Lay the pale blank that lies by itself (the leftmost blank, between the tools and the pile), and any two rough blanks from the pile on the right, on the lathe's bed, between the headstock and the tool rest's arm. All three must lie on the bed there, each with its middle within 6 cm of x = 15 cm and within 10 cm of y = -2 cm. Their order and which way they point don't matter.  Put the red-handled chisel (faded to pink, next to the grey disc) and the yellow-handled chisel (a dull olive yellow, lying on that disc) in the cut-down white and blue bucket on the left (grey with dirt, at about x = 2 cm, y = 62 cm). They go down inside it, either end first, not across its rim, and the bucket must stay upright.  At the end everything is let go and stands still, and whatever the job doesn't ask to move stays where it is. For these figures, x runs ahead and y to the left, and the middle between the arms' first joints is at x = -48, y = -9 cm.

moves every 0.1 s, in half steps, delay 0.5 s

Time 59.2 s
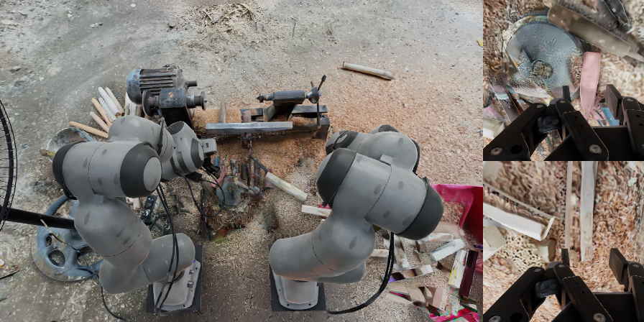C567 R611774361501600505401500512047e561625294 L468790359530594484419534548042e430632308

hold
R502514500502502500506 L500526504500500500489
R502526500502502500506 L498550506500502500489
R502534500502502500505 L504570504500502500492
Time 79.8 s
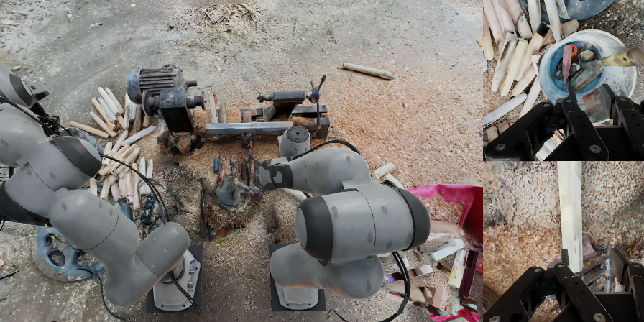C567 R542774353502600496442498418047e550621280 L315740384500599486400500498032e393645307

R502516504
R504516502
R504516502502498498500
R504516504502496498500
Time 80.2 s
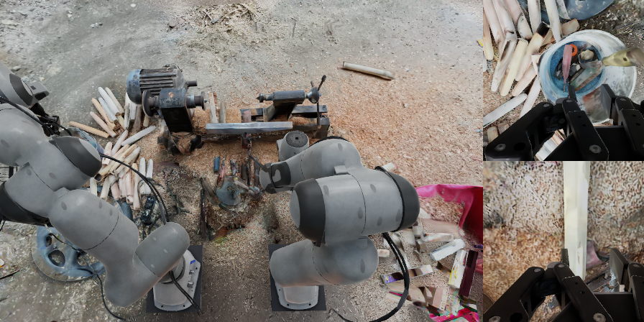C567 R543780353502600497446499416047e548623288 L315740384500599486400500498032e393645307

R504516504
R502510502
R502504504
hold
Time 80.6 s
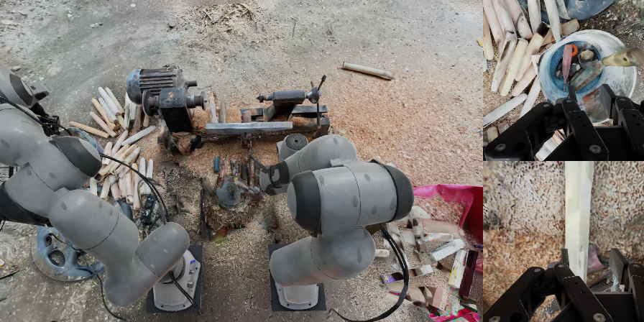C567 R543784353503600497447499415047e547624292 L315740384500599486400500498032e393645307

hold
hold
hold
hold
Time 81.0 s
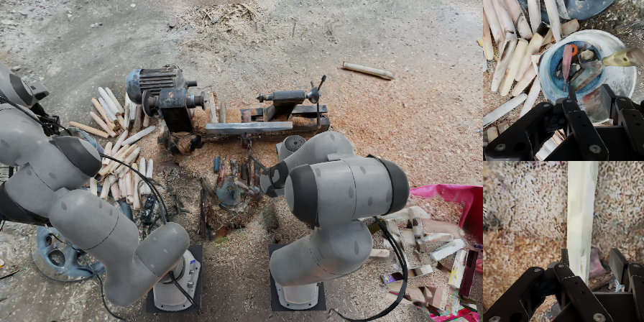C567 R544786353503600498448500415047e547625295 L315740384500599486400500498032e393645307

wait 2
R498512500500500500512
R498524500500500500512
R498542502500500500509
R498548504
R498544504
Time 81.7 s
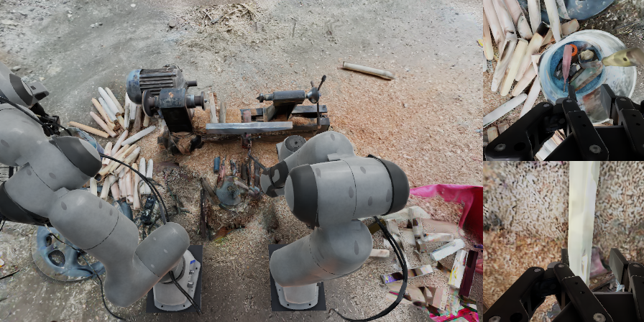C567 R544786353503600498448500414047e547625296 L315740384500599486400500498032e393645307

R498524504
R498516502
R498516500
R498522500
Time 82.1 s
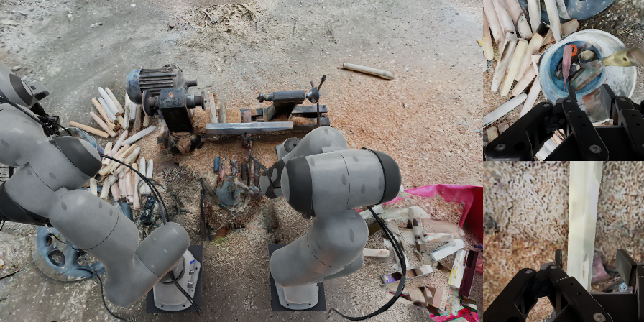C567 R544792353504600498448500414059e545628301 L315740384500599486400500498032e393645307

R498520502
R498514502
R498514500
R498514502
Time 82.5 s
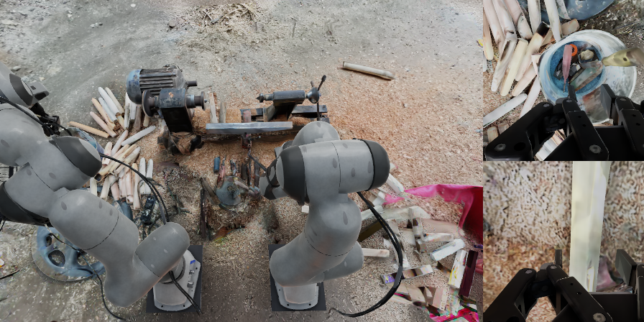C567 R544797354504600498448500414059e544632309 L315740384500599486400500498032e393645307

R498514502
R498508502
hold
hold
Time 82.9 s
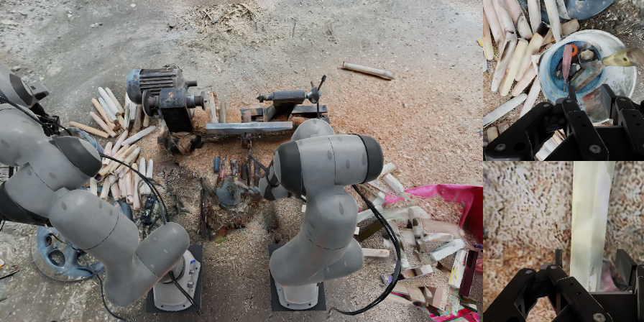C567 R544801354504600498448500414059e543634313 L315740384500599486400500498032e393645307

hold
hold
hold
R500498500500502502460
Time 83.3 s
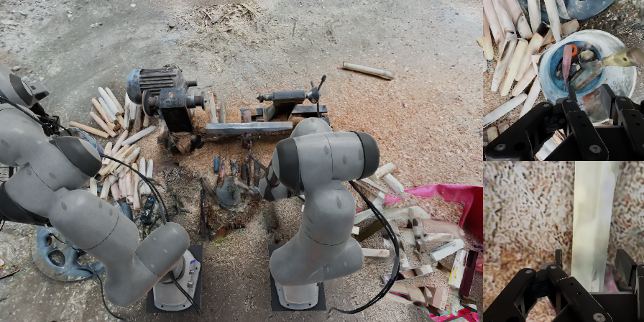C567 R544803354504600498449500414059e543636316 L315740384500599486400500498032e393645307

R500498500500502502460
R500498500500500500460
R500500498500500500460
R498500498500500500462
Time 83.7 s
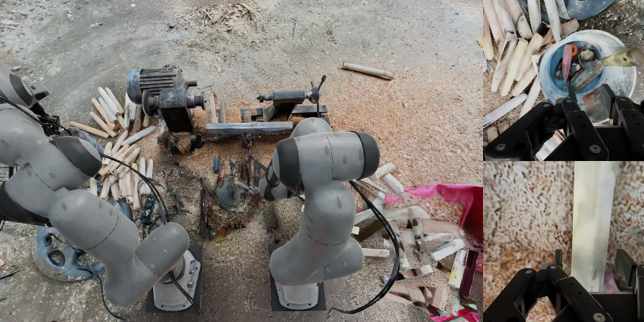C567 R544803354503600498448500414059e543636316 L315740384500599486400500498032e393645307

R502500498500500500463
R500500500500500500463
R500500500500500500463
hold
